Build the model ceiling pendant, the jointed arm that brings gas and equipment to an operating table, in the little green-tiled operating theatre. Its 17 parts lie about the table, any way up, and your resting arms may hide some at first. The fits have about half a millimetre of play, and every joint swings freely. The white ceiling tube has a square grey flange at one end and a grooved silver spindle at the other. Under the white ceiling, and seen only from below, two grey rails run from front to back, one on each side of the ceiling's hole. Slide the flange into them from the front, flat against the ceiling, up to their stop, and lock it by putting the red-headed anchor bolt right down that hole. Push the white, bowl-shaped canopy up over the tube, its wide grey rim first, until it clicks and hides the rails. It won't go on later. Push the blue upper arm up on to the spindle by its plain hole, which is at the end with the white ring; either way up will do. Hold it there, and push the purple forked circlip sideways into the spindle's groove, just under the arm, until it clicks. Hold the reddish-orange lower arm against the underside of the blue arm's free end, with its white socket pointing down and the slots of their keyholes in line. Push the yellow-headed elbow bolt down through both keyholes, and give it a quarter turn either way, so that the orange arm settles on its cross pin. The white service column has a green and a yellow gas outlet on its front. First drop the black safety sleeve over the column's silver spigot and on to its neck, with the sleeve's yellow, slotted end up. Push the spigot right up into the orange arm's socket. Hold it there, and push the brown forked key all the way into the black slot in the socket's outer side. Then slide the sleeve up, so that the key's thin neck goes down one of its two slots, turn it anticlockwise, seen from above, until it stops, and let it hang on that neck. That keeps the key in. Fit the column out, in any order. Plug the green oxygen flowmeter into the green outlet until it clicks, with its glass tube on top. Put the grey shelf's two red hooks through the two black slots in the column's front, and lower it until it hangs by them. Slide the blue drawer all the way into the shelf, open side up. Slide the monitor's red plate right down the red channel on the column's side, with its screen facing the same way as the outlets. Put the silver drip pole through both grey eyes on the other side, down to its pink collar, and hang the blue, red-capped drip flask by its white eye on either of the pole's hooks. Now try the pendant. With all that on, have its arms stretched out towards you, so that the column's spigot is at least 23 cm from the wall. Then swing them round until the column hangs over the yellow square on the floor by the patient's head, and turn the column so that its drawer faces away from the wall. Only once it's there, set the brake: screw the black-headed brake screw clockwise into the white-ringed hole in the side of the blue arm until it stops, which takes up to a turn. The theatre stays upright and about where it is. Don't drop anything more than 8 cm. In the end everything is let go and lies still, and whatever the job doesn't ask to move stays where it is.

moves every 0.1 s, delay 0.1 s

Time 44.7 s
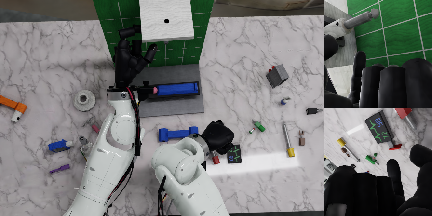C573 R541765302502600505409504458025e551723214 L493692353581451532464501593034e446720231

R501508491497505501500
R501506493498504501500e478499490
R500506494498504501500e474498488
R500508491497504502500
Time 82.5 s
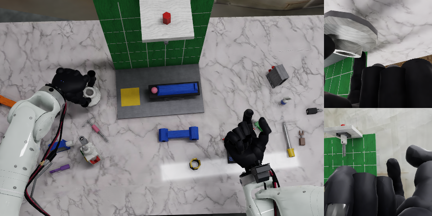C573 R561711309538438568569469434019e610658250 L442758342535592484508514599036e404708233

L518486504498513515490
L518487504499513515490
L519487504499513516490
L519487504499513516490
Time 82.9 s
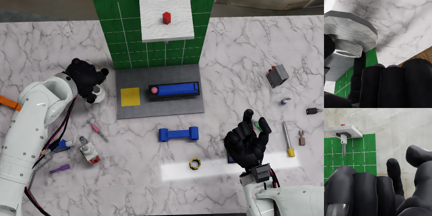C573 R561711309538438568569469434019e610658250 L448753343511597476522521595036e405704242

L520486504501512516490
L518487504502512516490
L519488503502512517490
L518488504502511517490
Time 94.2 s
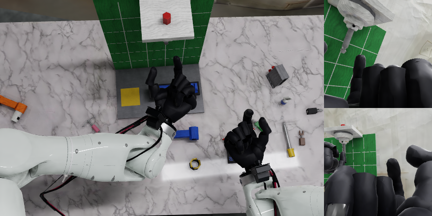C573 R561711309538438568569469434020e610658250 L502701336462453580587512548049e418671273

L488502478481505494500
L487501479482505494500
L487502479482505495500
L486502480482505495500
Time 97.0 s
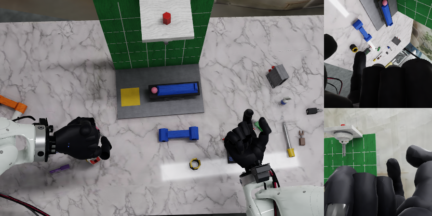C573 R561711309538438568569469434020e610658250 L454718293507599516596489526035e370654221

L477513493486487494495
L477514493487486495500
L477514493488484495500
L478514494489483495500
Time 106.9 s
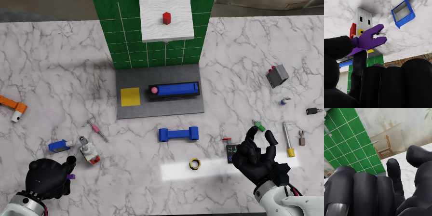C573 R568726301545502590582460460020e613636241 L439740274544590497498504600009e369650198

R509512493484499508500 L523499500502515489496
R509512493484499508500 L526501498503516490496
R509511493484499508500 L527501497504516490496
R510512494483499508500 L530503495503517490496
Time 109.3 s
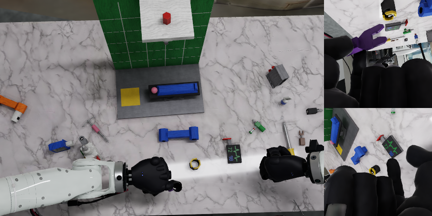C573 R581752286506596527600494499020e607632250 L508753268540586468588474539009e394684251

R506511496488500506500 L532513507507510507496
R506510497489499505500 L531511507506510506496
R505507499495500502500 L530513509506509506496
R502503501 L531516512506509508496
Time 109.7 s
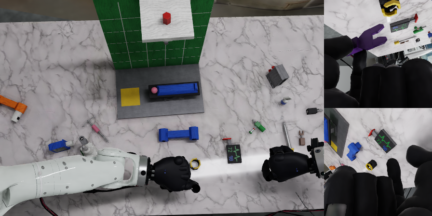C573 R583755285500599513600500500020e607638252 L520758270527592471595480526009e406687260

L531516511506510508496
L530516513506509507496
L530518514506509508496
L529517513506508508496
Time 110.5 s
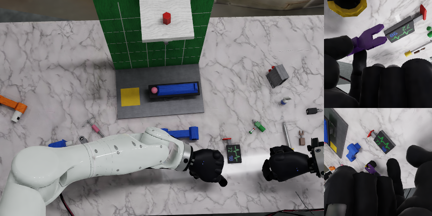C573 R583755285500599513600500500020e607639253 L538771279506598479600495505009e433690268

L508513502501503502496
L506511502
L504507501500501501496
L502507500
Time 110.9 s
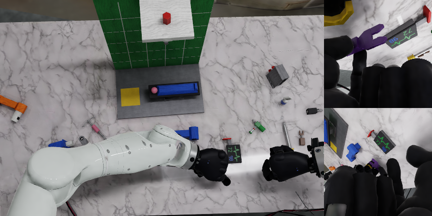C573 R583755285500599513600500500020e607639253 L541775280503598480600497502009e439692268

L501507499
L500509499
L500509499
Re503502496 L500507499
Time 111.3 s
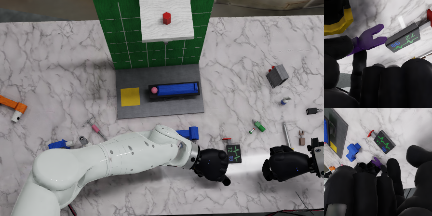C573 R583755285500599513600500500020e607639252 L541777280503598480600497502009e441692267

Re503502496 L500504499
hold
hold
hold
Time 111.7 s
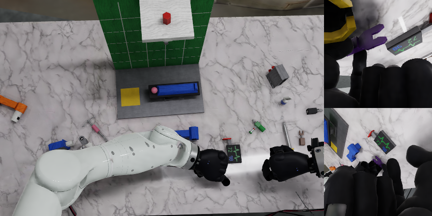C573 R583755285500599513600500500020e608639252 L541778279503598480600497502009e442693267

hold
L501500499500500500522
L500500500500500500522
L500500500500500500513
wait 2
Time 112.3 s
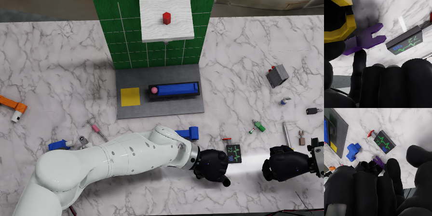C573 R583755285500599513600500500020e608639252 L541778279503598480600497502022e442693267

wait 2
L500493501
L500487503
L500473507
L499464509
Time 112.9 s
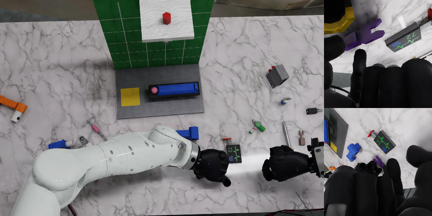C573 R583755285500599513600500500020e608639252 L541774280502598480600498502022e440691268

L500473507
L501488504
L500498500
hold
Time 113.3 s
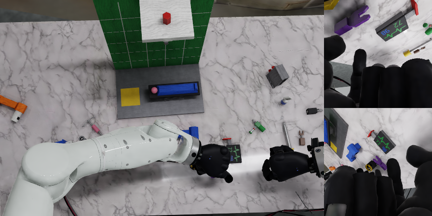C573 R583755285500599513600500500020e608639252 L541767281503598480600497502022e436689269

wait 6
L505496502498494496500
L509491503495488491500
L509491504494485489500
L508491504494484489500
L506491506494484490505
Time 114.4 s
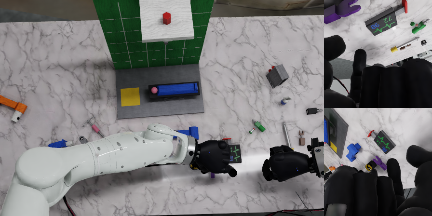C573 R583755285500599513600500500020e608639252 L544763284521595476596484522022e432692267

L505491507494484491505
L502492511494484492505
L499492512494483492500
L495494514494483493500
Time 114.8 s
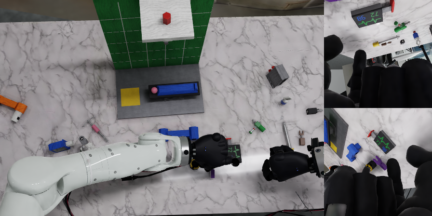C573 R583755285500599513600500500020e608639252 L545759289538590476586476545027e427697262

L494496514493483493500
L491497516493482494500
L488498515493482495500
L484499515493482495505
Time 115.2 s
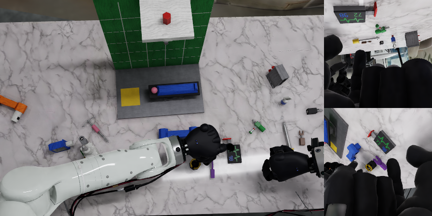C573 R583755285500599513600500500020e608639252 L542757296551584480569474567027e422701256

L483501516494482496505e487513481
L480504516493482497500
L478504515493482497500
L474506514493482498500
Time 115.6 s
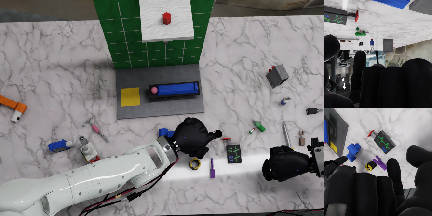C573 R583755285500599513600500500020e608639252 L534758303559579487548478585031e418705250

L472507513492482498500
L470509512492482499500
L468511511492482500500
L469511507493484500500
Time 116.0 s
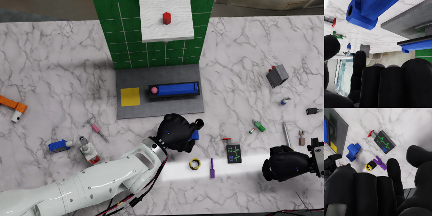C573 R583755285500599513600500500020e608639252 L522761309563577494525487596031e413707244

L472510505494486500500
L477509503495489500500
L482508502496491501500
L485507501496493501500
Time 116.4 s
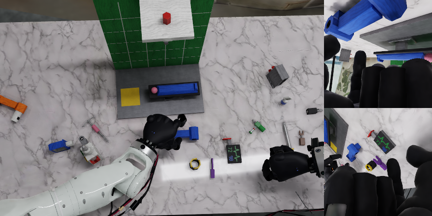C573 R583755285500599513600500500020e608639252 L512764311563577500508494599031e410709240

L489505500497495500500
L490504500498495500500e498504491
L492504500498496501500e499504492
L493504500498496501500
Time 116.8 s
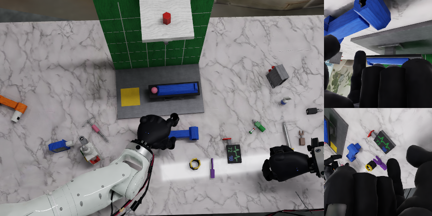C573 R583755285500599513600500500020e608639252 L508766311563578501502498600031e409709237

L492503501499496500500
L492504500498497500500
L493503500498497500500
L497502500
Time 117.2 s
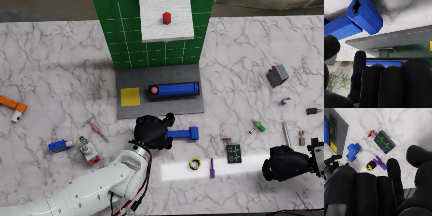C573 R583755285500599513600500500020e608639252 L505766312563578502497500600031e408710236

L500501498
L500501498
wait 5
R486504498
R472509495
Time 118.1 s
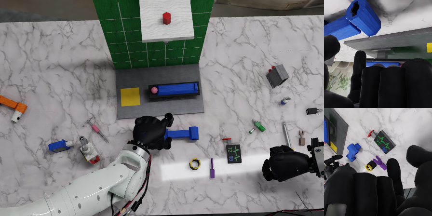C573 R582756285501599514600499499020e607639252 L505767311563578502496500600031e408710235

R462510492
R476506493
R476506494499498501500
R470510494
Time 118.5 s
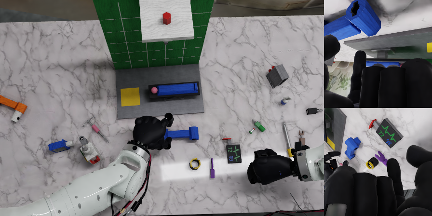C573 R572759283501599513600499499020e605639255 L505767311563578502496500600031e408710235

R462511492
R476506493
R476506493
R470509494
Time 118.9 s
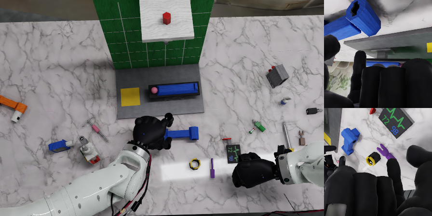C573 R561762281501599513600499500020e602641259 L505767311563578502496500600031e408710235

R465510492
R476506494
R480505495
R481505496500500501500
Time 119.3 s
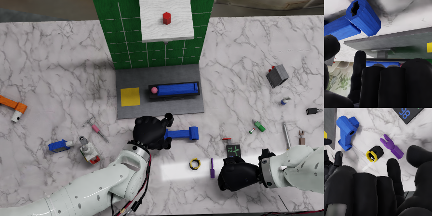C573 R551765279501599513600499500020e600644262 L505767311563578502496500600031e408710235

R481505495e498508503
R485504496
R488503496
R490503497
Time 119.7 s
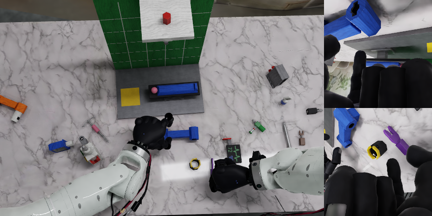C573 R545767278500599513600500500020e599646263 L505767311563578502496500600031e408710235

R491503497
R491502498
R491502498
R491502498
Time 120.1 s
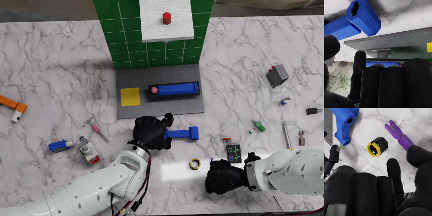C573 R542768277500599513600500500020e597647264 L505767311563578502496500600031e408710235

R495501498
R497500499
hold
hold
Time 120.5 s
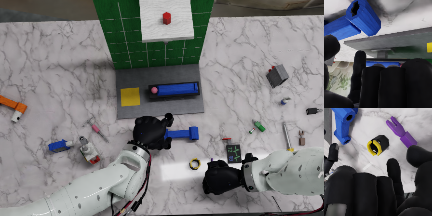C573 R541768277500599513600500501020e596648265 L505767311563578502496500600031e409710235

R499511500 L505507501
R500520502500499500500 L509513501
R501522502 L510515499
R500516502 L506511499
R500511501 L506509500
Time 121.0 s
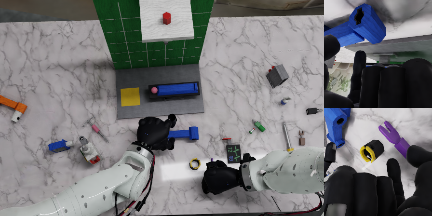C573 R541776277500599513600500501020e595653267 L508771312563578502496500600031e412712236

R500509501 L506509500
R500507501 L506509499
R500506501499499500500 L505508499
R500504501 L503505500
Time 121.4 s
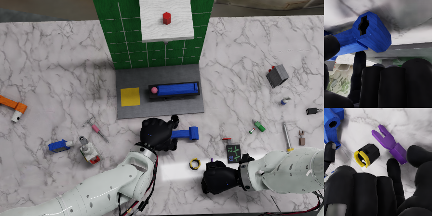C573 R541778278500599513600500502020e594656267 L510774312563578502496500600031e415713236

R500503501 L503505500
R500502499 L504506500
R499502499 L504506500
R499503500500500500493 L502503500
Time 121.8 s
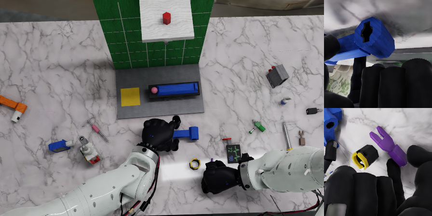C573 R541779278500599512600500502020e593657268 L511776312563578502496500600031e417714236

R500503501500500500493
R500502501501500500482 L500500500500501500467
R500501501501500500486 L500500500500501500467
R499500500500500501495 L500501500500500501485
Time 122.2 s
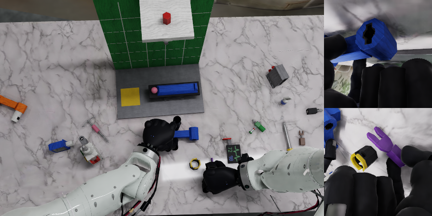C573 R541780278500599513600500502010e593658268 L512776312563578502497500600019e417714236

R499500499500500500495 L499501500500500501485
R500500500500500500495 L499501500500500500485
hold
hold
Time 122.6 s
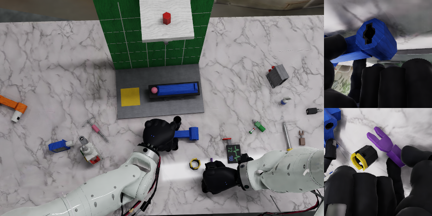C573 R541780278500599513600500502010e593657268 L512776312563578502497500600019e417714236

hold
hold
R500489500 L500489500
R500478500 L500478500
R500472501 L502468501
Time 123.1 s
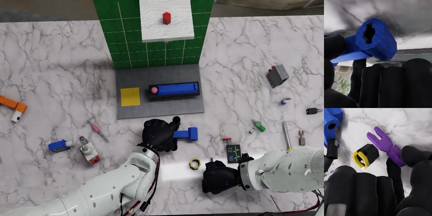C573 R541776278500599513600500502010e594654267 L511773311562578502496501600019e416713236

R500471500 L503466502
R500482500 L503478502
R500493500 L503489501
L502497500
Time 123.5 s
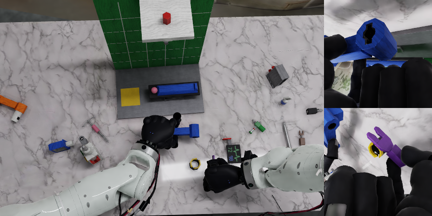C573 R541769278499599513600500502010e596648266 L511766312563578502497500600019e413711237

L501497500
L502497500
L502497500
L502498501
L501498501
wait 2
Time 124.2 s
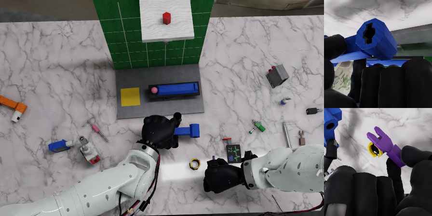C573 R541769278500599513600500502010e595647266 L511765312563578502497500600019e412711238

hold
R502499509504494496495 L497491505493498498490
R505498518507488492495 L494483510486496496490
R505496526510486490495 L492475517485494494490
R506496527510486489495 L492475518484494494490
R505494527510486489495 L492476517484494494490
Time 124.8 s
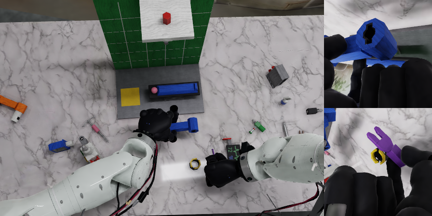C573 R543768285509596525597486520010e590642269 L509759315568572489492523597019e410708241

R505492528511486490495 L492475517485494495490
R505490529511487490495 L492476516484494495490
R505489530511487490495 L492476517484494494490
R504487532512487490495 L491475518484494494490
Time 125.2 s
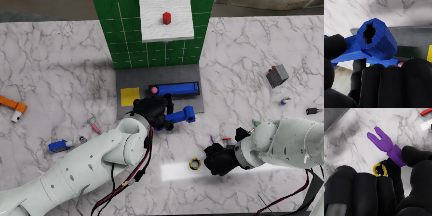C573 R544764296515589542588469535010e582636273 L506750320575562478487547588019e410705246

R504486533512488490495 L491476518484494495490
R503484533512488490495 L492476518484494495490e506493512
R502483534512488490495 L492477517484494494490e507493512
R501481534512488490495 L492477517484494494490
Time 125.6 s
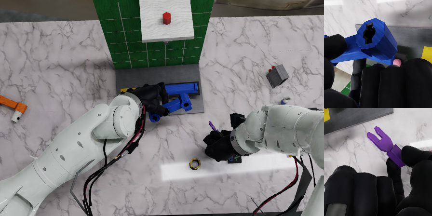C573 R546759309518578559576450542010e575630274 L503741325582550470486567573019e411701251

R501480535513488490495e487486500 L491478517484494494490
R499477535513488490495e488486499 L492477517484494494490
R496476535513488491495 L492478517483494495490
R494475534513489491495 L493478516484494495490
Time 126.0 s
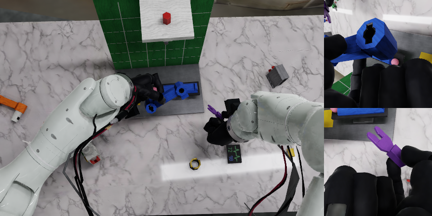C573 R546750322516564575560433544010e569624274 L500733331587535466487584553019e413696257

R496475531512490491495 L493479516485494495490
R497482521508493494495 L495486511490496496490
R496482521508493494495 L495486511490496497490
R495479525510491493495 L495484510487496496490
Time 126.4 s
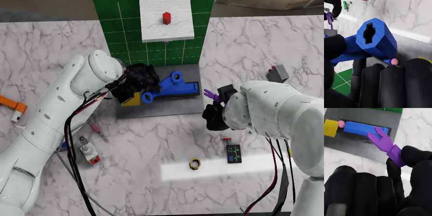C573 R544743332513551585548422540010e563619273 L498727335591524466490592537019e416691263

R495480522509493494495 L495485510490496496490
R495480521509493494495 L495487510489496496490
R493477522510491493495 L495485510487496496490
R493479520508493495495 L495486511490496497490
